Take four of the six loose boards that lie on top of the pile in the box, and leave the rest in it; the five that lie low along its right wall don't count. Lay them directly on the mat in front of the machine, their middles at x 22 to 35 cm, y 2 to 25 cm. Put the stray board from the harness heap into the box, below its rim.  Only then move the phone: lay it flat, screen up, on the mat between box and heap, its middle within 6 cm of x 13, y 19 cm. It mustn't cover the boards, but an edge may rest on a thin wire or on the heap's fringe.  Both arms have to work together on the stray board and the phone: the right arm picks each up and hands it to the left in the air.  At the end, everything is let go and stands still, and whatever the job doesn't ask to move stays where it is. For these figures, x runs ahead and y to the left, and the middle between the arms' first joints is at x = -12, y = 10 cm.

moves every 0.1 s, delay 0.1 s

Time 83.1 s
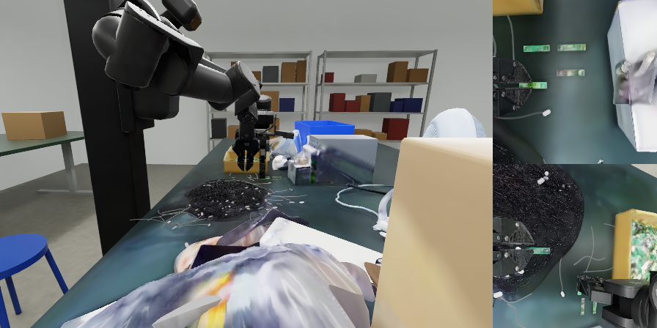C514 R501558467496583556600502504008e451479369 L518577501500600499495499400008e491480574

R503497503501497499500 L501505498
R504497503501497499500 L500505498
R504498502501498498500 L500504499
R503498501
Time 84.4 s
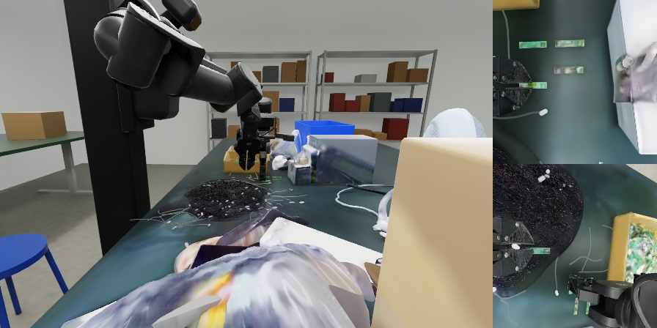C514 R502557469495582557600500509008e451479369 L518580501500600500495500400009e491480573

L498489498499504499516
L497478497498508497510
L498475495496512495505
L496477494495515494500
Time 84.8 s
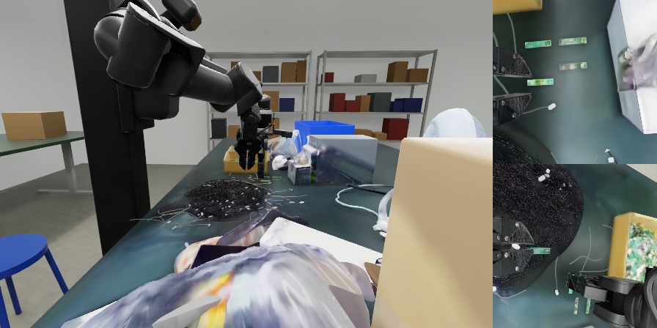C514 R502557469495582557600500509008e451479369 L517575500502600497486498401025e491478575

L495479493494516494500
L494480493494517494500
L494480494494517493500
L494480493494517493500
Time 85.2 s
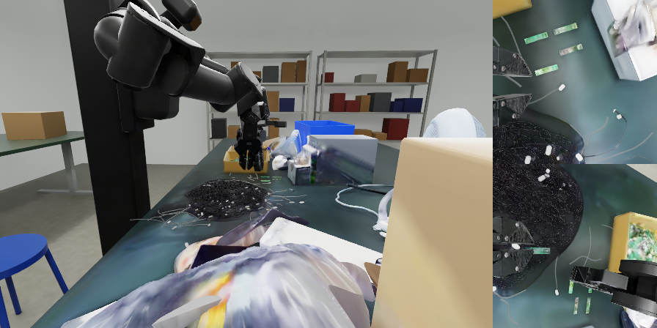C514 R502557469495582557600500509008e451479369 L514567497509599488463492408025e490474580

L494480493494517494500
L495479492494517494500e495496511
L495479493494517493500e494497511
L493480491493517494500
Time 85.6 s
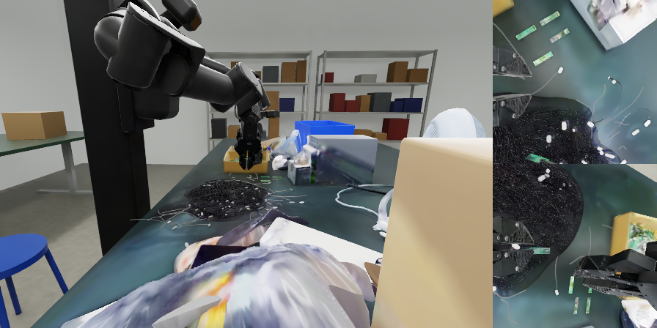C514 R502557469495582557600500509008e451479369 L511559494513596477439489421025e489471584

L492480492494518494500
L495479493494517493500
L494480492494517493500
L494481492494517493500
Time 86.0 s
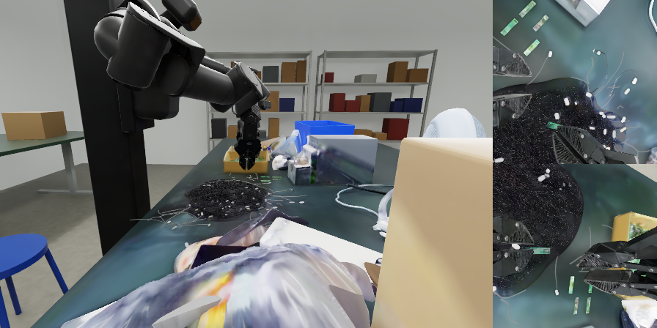C514 R502557469495582557600500509008e451479369 L508552491514592464420489441025e487468588

L494484489494517493500
L494488488494517494500
L493493484494517494500e496506502
L494497483494517493500e497509501
